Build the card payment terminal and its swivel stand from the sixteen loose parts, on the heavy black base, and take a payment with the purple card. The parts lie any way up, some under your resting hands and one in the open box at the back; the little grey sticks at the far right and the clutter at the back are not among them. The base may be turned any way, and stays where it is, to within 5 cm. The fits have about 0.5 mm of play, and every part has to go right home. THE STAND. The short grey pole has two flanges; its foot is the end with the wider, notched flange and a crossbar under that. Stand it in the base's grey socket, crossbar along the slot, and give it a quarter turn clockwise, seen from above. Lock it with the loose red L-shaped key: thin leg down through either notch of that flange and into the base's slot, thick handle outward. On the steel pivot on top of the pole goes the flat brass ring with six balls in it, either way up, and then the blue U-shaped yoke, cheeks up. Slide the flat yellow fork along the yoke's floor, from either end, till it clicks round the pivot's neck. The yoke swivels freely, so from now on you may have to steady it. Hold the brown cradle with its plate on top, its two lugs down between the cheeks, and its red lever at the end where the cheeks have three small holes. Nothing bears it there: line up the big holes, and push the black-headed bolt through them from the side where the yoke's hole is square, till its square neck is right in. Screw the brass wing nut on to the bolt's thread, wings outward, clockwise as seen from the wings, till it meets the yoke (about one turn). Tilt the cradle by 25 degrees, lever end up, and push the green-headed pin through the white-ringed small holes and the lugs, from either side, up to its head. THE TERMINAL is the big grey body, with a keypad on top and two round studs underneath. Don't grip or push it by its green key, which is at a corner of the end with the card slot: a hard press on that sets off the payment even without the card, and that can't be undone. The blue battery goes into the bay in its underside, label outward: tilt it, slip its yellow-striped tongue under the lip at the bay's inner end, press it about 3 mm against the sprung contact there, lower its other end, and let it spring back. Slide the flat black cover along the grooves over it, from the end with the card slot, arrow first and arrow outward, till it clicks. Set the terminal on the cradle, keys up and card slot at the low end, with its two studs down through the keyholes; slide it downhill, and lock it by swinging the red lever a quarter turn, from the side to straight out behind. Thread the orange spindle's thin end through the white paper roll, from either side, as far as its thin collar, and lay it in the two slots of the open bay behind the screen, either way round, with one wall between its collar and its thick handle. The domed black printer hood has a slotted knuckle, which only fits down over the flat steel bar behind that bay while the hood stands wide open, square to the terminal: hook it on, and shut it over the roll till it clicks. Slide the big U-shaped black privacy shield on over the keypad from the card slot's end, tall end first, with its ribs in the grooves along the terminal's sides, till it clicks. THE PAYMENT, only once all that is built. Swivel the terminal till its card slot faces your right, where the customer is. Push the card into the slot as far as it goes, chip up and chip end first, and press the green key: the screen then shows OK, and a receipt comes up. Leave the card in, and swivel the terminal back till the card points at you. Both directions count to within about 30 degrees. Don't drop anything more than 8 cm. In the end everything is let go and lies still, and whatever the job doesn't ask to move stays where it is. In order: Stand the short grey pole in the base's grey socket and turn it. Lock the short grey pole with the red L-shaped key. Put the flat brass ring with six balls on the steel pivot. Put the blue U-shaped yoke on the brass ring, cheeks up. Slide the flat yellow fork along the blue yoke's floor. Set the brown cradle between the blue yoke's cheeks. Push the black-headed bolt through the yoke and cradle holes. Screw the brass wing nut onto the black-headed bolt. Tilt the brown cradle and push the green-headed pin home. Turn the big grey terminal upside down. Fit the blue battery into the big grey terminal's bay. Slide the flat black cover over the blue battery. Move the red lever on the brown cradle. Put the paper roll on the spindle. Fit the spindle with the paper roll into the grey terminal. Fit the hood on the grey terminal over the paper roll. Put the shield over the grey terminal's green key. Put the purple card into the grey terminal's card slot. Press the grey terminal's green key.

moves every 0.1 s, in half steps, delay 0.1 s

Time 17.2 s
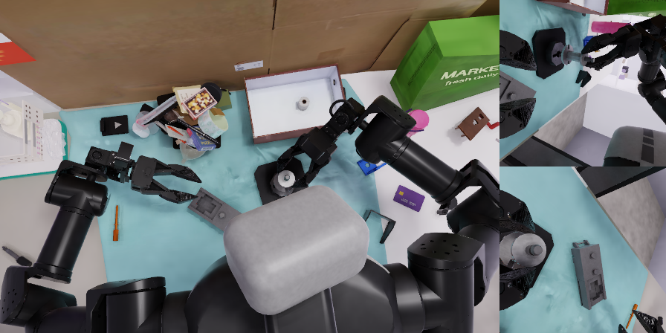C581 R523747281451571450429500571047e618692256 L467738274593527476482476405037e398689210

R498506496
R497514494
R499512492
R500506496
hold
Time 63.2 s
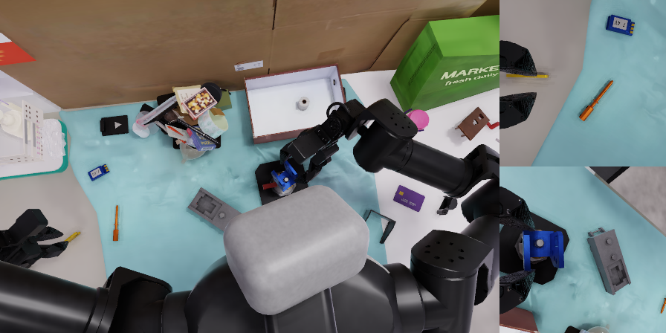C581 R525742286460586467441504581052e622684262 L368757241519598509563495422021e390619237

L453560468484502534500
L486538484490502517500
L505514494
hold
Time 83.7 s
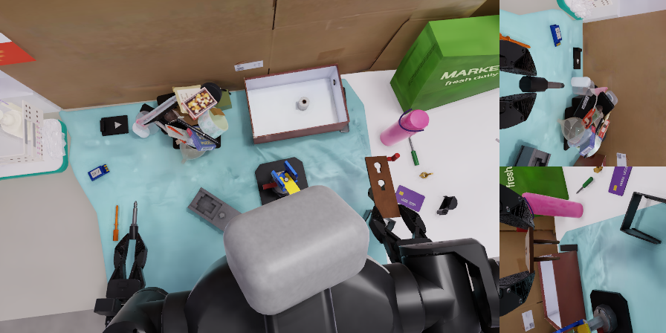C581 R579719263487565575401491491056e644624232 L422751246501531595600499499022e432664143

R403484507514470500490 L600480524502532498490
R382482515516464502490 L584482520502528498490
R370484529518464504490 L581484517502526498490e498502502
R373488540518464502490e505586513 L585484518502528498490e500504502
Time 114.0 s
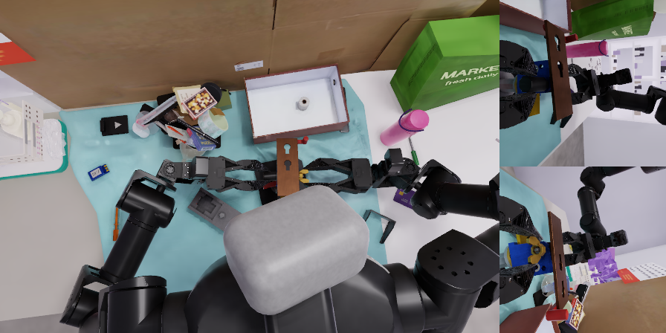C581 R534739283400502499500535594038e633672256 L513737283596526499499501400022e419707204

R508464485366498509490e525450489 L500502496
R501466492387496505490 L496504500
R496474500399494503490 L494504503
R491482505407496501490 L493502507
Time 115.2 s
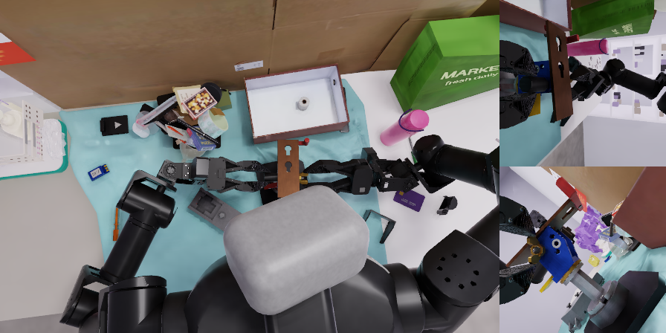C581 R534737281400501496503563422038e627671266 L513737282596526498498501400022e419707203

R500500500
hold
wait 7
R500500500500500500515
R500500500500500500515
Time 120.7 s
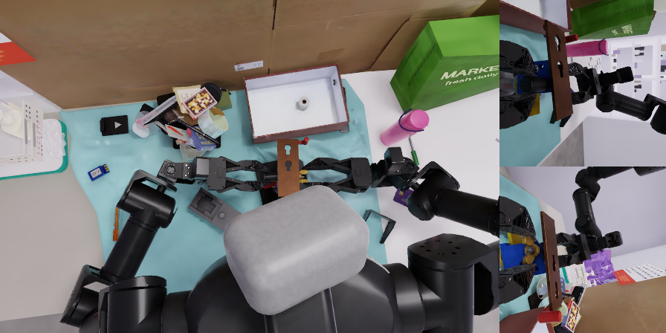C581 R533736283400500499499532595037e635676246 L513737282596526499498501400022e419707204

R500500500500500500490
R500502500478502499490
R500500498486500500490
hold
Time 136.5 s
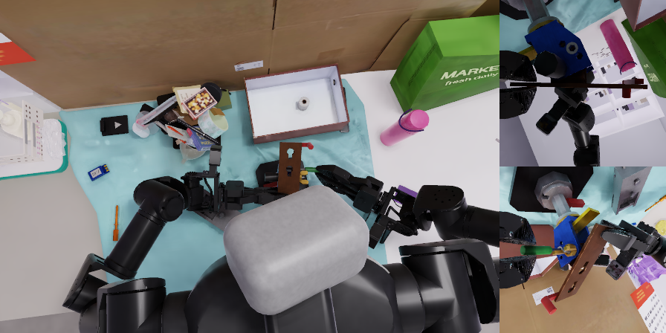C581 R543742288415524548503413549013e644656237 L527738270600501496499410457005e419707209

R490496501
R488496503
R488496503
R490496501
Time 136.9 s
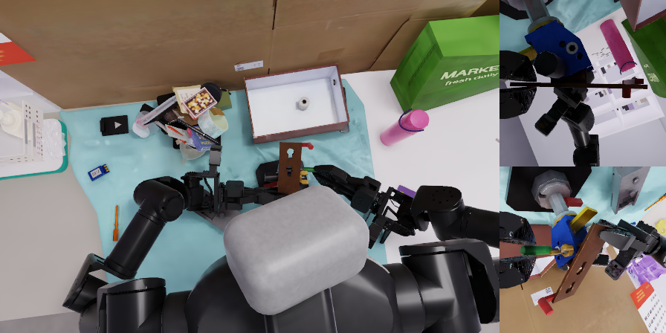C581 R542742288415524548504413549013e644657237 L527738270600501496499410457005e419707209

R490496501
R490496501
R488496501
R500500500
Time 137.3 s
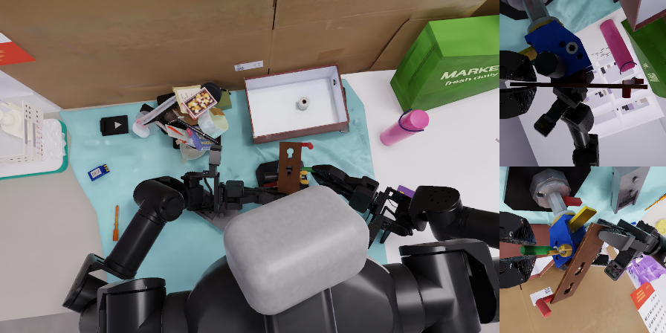C581 R541742289416524548504413549013e644658237 L527738270600501496499410457005e419707209

R500500500
hold
hold
hold
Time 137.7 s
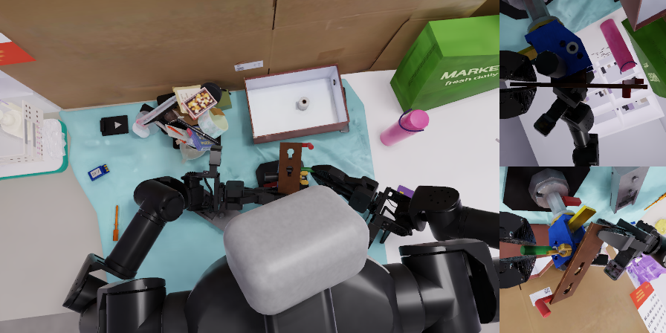C581 R540742288415523548504413549013e644658237 L527738269600501496499410457005e419707209

R502498500500502496490
R504496500501502492490
R504494498501502492490
R504496498500500498490
R502500500500498502490
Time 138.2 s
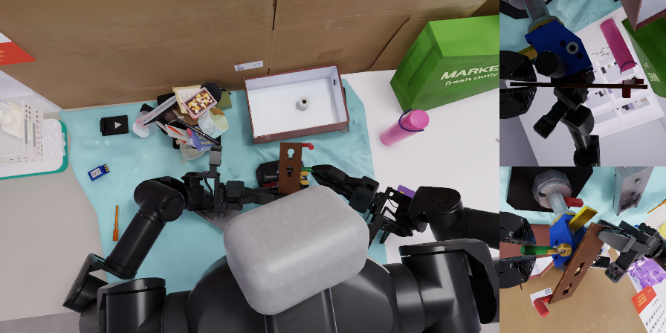C581 R541741288416526548501413549013e644656237 L527738269600501496499410457005e419707209

R500500500500500500490
R500500500
hold
hold
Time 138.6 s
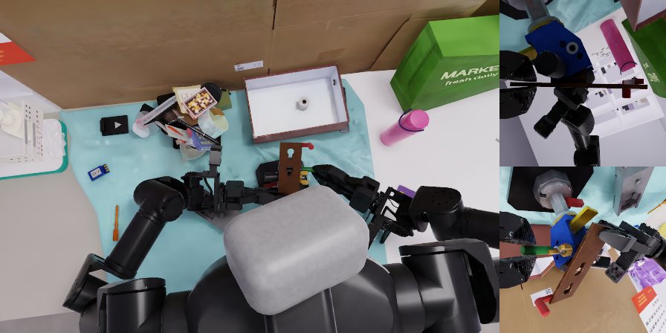C581 R541741289416526548501413549013e644656237 L527738270600501496499410457005e419707209

hold
R502502500500496504490
R504502502499492506490
R505502507500492504490
R503502506
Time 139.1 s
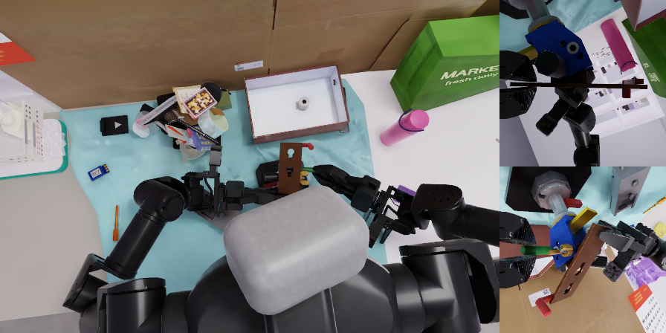C581 R542742288414524546501413549012e644657237 L527738269600501496499410457005e419707209

R502500504
R498500502
R494500501
R492500503
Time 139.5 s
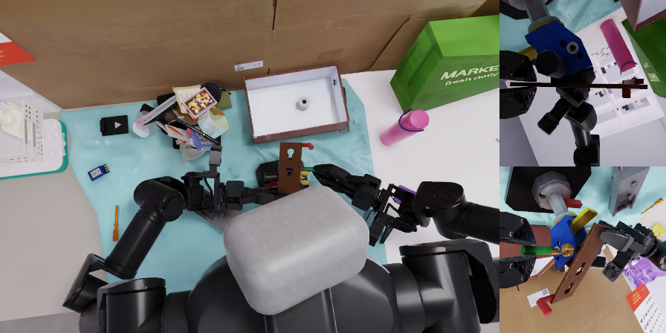C581 R542742289414524545501413549012e644657237 L527738269600501496499410457005e419707209

R492500503
R492500501
R492500501500500502490
R492500501
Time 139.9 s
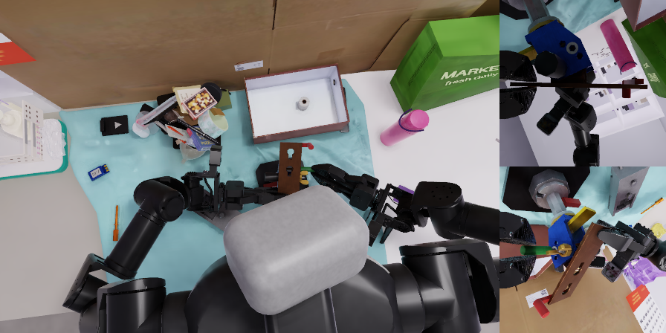C581 R540742289414524545501413549012e644658237 L527738270600501496499410457005e419707209

R492500501
R492500501
R490498501
R490498501
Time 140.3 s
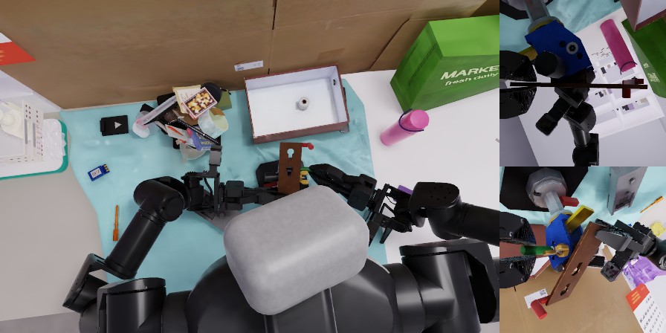C581 R539742289414523545502413549012e644659237 L527738270600501496499410457005e419707209

R492498501
R494498501
R496498502
hold
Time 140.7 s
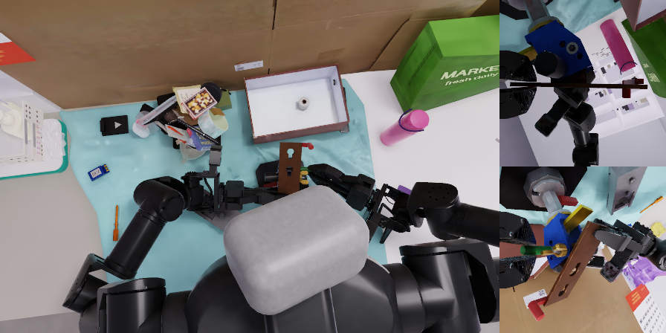C581 R538742289414524545502413549012e643659237 L527738270600501496499410457005e419707209

hold
hold
R500500500
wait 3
R500500500500500500514
R500500500500500500510
R500500500500500500508
hold
hold
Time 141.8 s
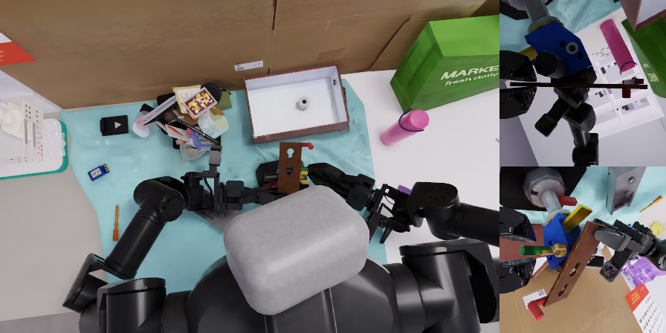C581 R538742289414523545502413550021e644659237 L527738270600501496499410457005e419707209

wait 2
R523494489
R547486475
R560488467
R558488464
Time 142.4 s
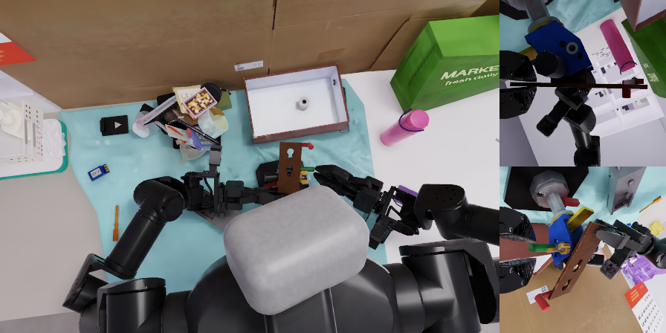C581 R544739286414523545502413549021e644654237 L527738270600501496499410457005e419707209

R537494478 L506500503498486500495
R513502489 L512500503498472500495
R502502496 L514502504500462500495
L513502506500460500495
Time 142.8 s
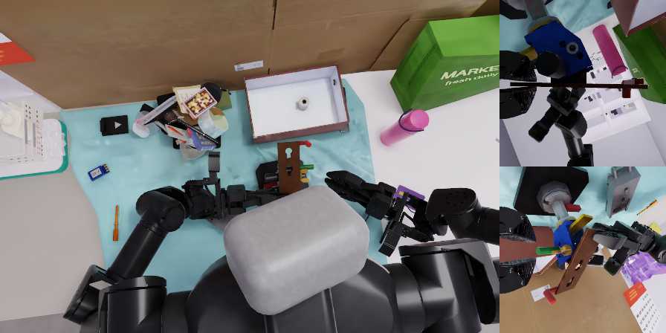C581 R549738283414523545502413549021e645649238 L529738270600501509505410458005e421707201

L513500506498458500495
L513500508498458500495
L513502510498458500495
L511502509498460500495
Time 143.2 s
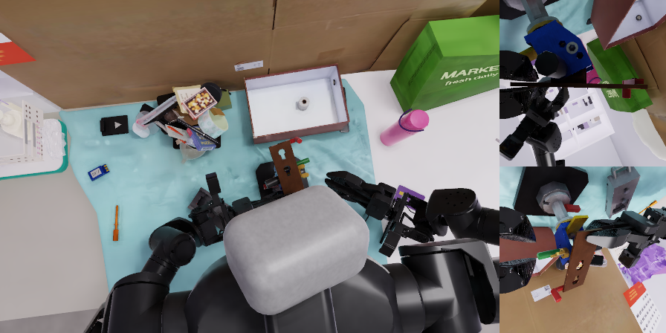C581 R550738283414523545502413549021e645649238 L532738272593501537517410461005e428705183

L511502511500460500495
L509500511500462500495e577480428
L505500507498478500495e551488458
L500500504496492500495
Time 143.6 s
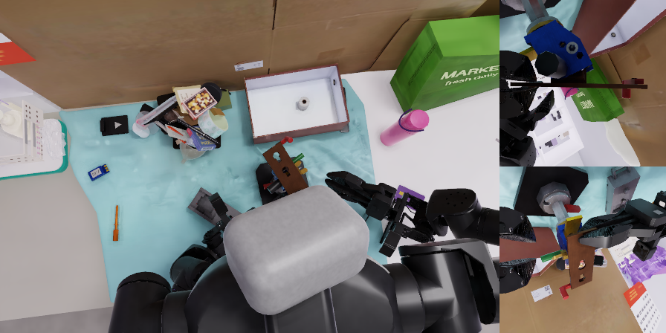C581 R550738283414523545502413549021e645649238 L534738273581501559526410466005e439702169

L496502504
L496502504
L496502504
L498502504
hold
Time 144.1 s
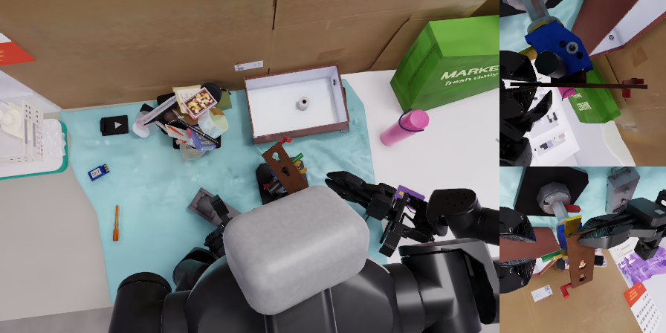C581 R550738283414523545502413549021e645649238 L534738274580501560526409467005e441702168

hold
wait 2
L498502500500500500514
L498502500500500500513
L498500500500500500511
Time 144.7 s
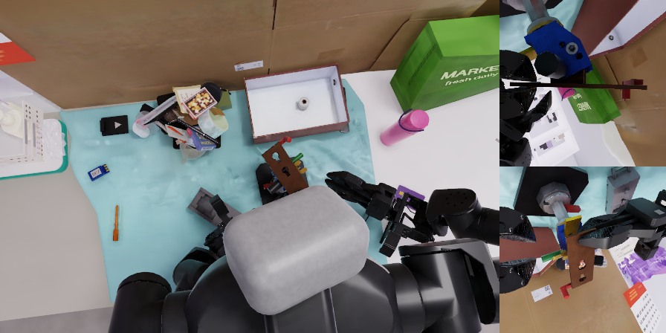C581 R550738283414523545502413549021e645649238 L534738274580502560527409467009e441702167

L502496498
L504496496
L504496496
L502498498
L472498477
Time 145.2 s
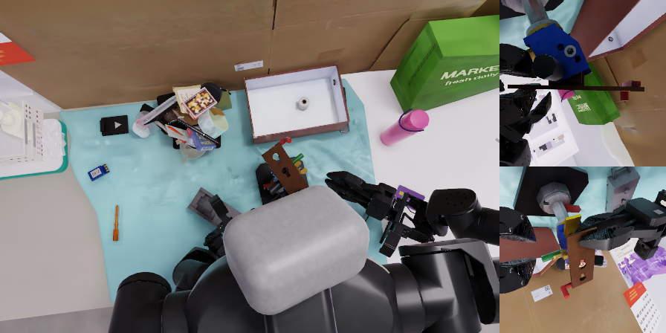C581 R550738283414523545502413549021e645649238 L534738274580502561527409467017e440701167

L445498455
L433510452507512513540
L436516460513524524540
L448520480518532532540
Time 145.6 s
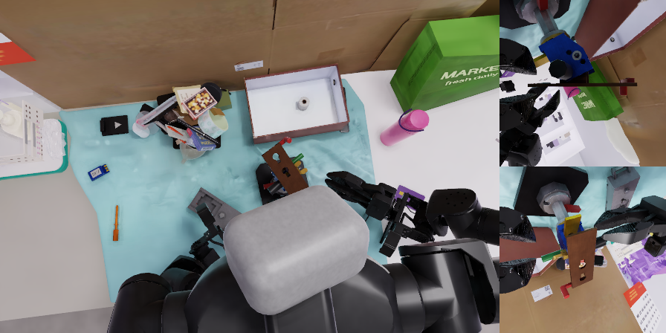C581 R550738283414523545502413549021e645649238 L524739266583503556528412463035e431696165

L461520489520536535540
L468516498522536533532
L470514499521532531522e450498551
L476512499515526524509e465498540
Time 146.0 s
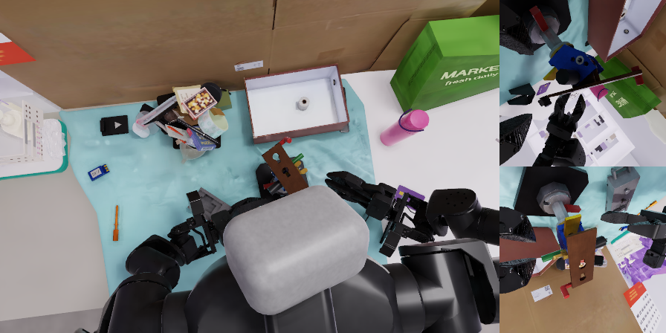C581 R550738283414523545502413549021e645649238 L517743263592517536536425444082e416694175

L480508502514522520500
L478514499515526524500
L474516497519532530500
L474514497517532528500
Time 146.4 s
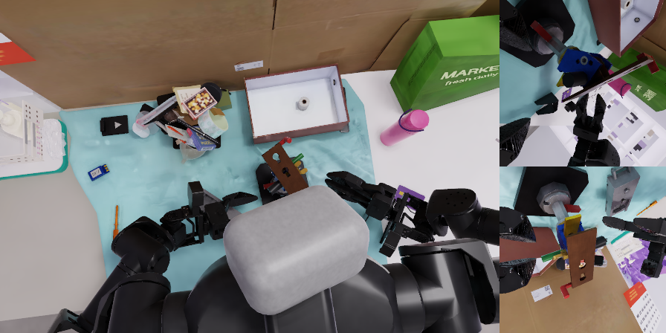C581 R550738283414523545502413549021e645649238 L512746263593530521536438430088e409693183

L478510497516526522500
L480512496514524522500
L481512494513526524500
L476512497517530526500
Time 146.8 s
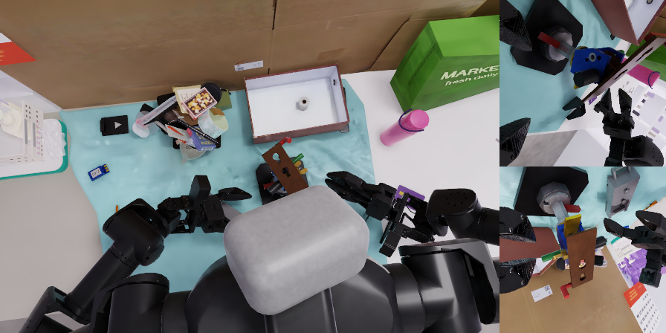C581 R550738283414523545502413549021e645649238 L508749261589545507531452418088e403691193

L474514497519534528500
L478512497515528524500
L484508498512522519500
L481514494513526524500
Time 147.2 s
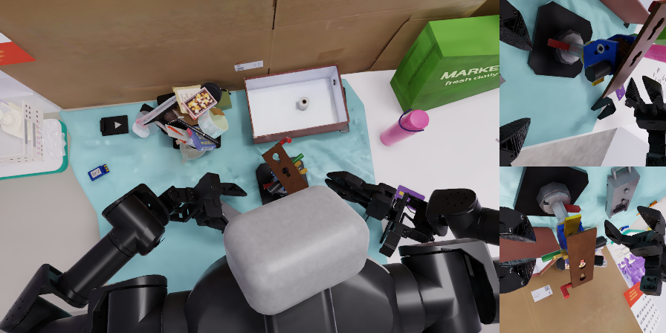C581 R550738283414523545502413549021e645649238 L503752261580560496520466408088e399689203

L476514495517532528500
L478512496517532526500
L480510496516528522500
L481512494514526522500
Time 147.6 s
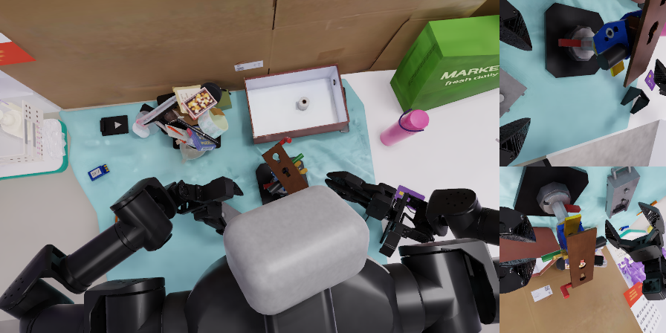C581 R550738283414523545502413549021e645649238 L498755260566575488506480402088e397688212

L481512494514524522500
L479514494515528524500
L475516491517534528500
L479514492513530526500
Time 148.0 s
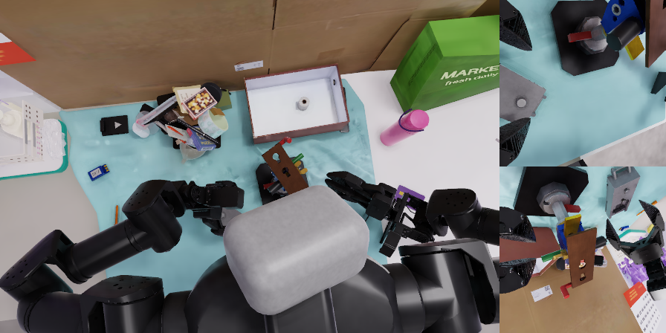C581 R550738283414523545502413549021e645649238 L492758260549586486490490401088e397687219

L489510491510524519500
L485512492514526522500
L479514492515530526500
L475518487517536530500
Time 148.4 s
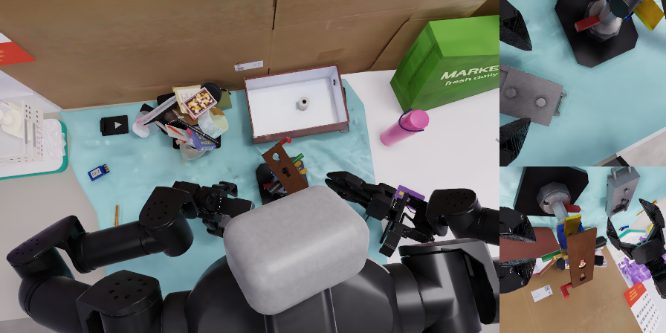C581 R550738283414523545502413549021e645649238 L488761259530595488472497404088e399686228

L473520489518538532500e523508547
L476520485515536530500e524510539
L476520485513530528500
L487512492508518515500
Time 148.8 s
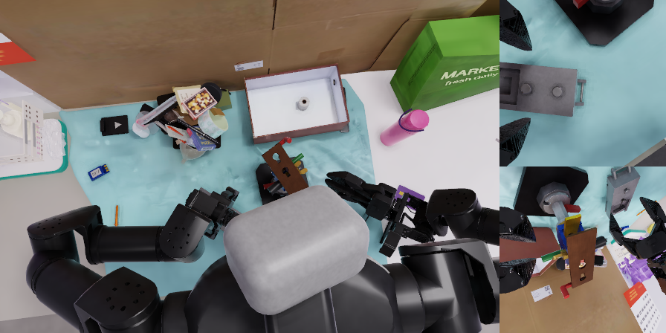C581 R550738283414523545502413549021e645649238 L482764258507600496450501413088e402687236

L497506494500506504500
hold
L500500504
hold
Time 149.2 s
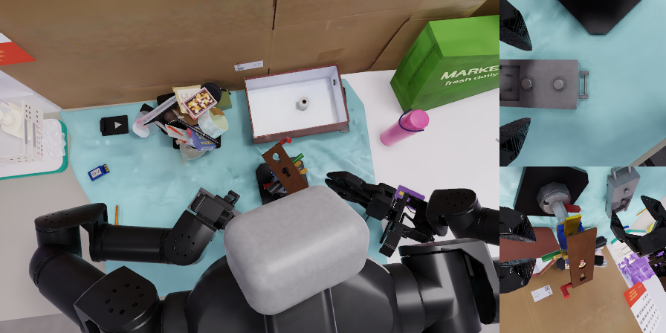C581 R550738283414523545502413549021e645649238 L481765257503600497446499416088e404687239

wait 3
L502514500
L504530498
L505538493
L505536493
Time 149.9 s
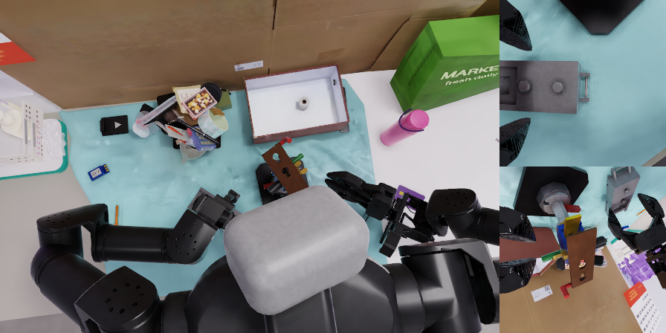C581 R550738283414523545502413549021e645649238 L481768257503600498446500416088e404688238

L505536493
L505536493
L505520494500502500460
L502504496500502500460
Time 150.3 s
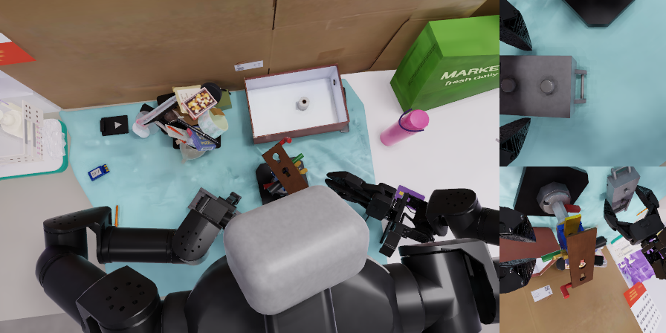C581 R550738283414523545502413549021e645649238 L482775257503600498446500416085e406690237

L502498496500500500460
L502498498498500500460
L502498498498500500460
L502498498500500500460
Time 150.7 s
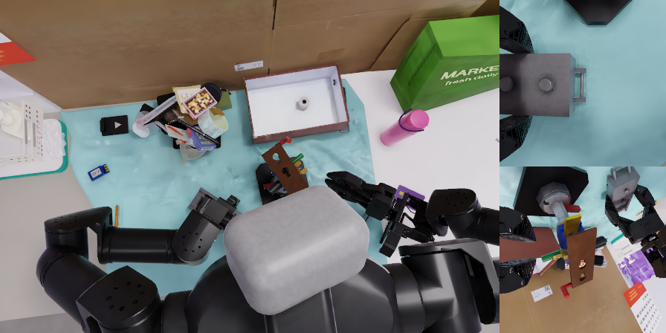C581 R550738283414523545502413549021e645649238 L482775256503600498446500416072e406691237

hold
hold
hold
hold
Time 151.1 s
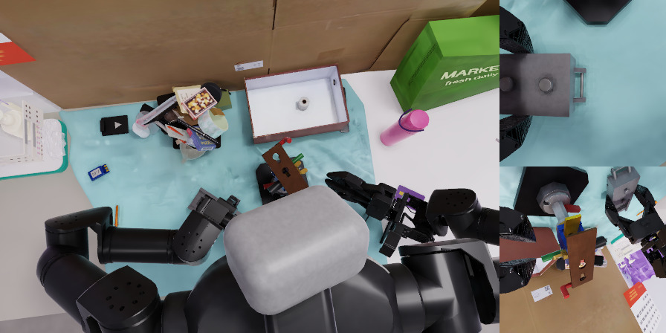C581 R550738283414523545502413549021e645649238 L482775256502600498446500416072e406690237

L502464502498500498490
L504430502
R484474500490500513540 L514400522488496481490
R468448502481502526540 L522390533476494465490
R455432509476502537540 L519384559476490461490
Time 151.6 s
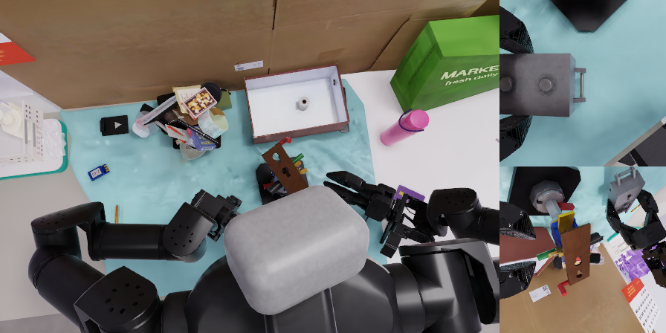C581 R548735282412520544507416554039e645649238 L485762254511598486446495416072e402686238

R447426508471502543540 L520390569478488459490
R447432510471504543528 L519400561475488459490
R447436508471504543518 L515406560472486461490e489490487
R447440506469502545506 L518410556472488461490e501506494
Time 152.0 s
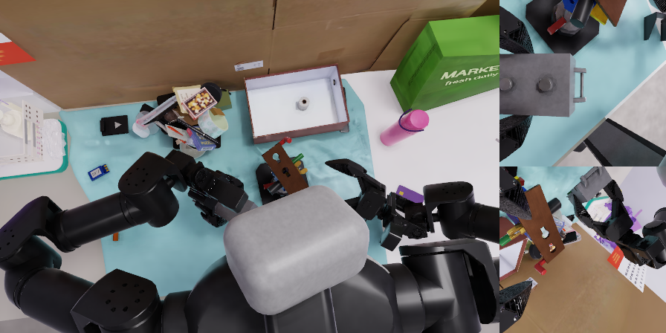C581 R537721283410503543531436570084e644656237 L490740262540585467448492415072e395677235

R447444508469502545500 L520414551470488460490
R449450506471504543500 L523416547468490460490
R451454502471502541500 L523418547469490458490
R462466502478502532500 L523420545469490458490
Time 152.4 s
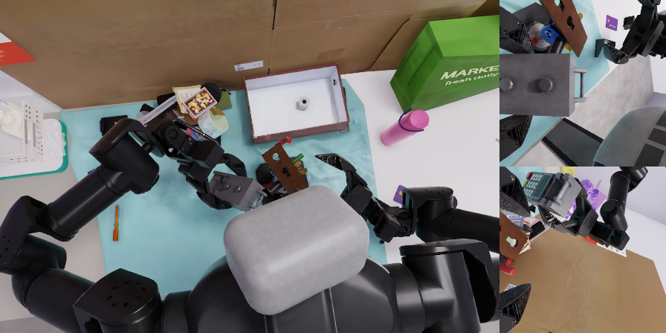C581 R527710284413484546548465580088e641668235 L495722270564561453451486414072e397679236

R471476503483502524500e482544482 L523422543467490458490
R470476503483500524500e478546479 L523424543467490458490
R467474504481502528500 L523426541467490458490
R470476503481502526500 L523428541467490458490
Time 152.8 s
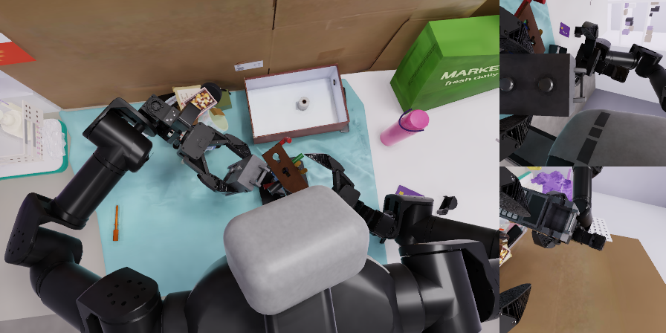C581 R520704284417474549554486583088e637678233 L500706278581527447451480415072e402685239

R474482499483502522500 L524428539467492458490
R470482501481502526500 L524434539467492458490
R462480502476502532500 L524436539465492458490
R458482501476500535500 L520448537468492462490
